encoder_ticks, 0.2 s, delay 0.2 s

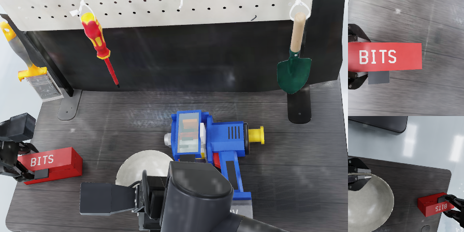R joints -39 -31 76 -109 -1 52 36, 373 22 137, 15 46 -88, 97 9 21, 4. L joints -45 41 -71 -52 5 10 -54, 487 335 51, 6 -26 -96, -98 -21 0, 44. Camera 154 -200 856, 49 23 -84, 12 -97 -19
1604,1696,2916,805,2035,2643,2461,4,1535,2511,1236,1456,2100,2158,1434,44

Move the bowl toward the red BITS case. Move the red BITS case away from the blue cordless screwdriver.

1587,1805,2978,969,2066,2538,2468,0,1538,2502,1233,1478,2096,2144,1439,0
